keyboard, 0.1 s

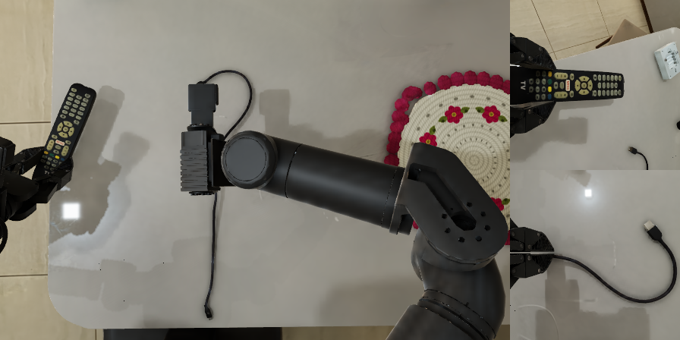R -45 870 42, 0 100 0, 100 0 2, 4. L -343 827 57, 19 85 50, 93 0 -36, 48. Camera 902, 4 100 4, 100 -4 0

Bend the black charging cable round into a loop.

R> d5 s5 q3 x4 L> d13 e3 x43
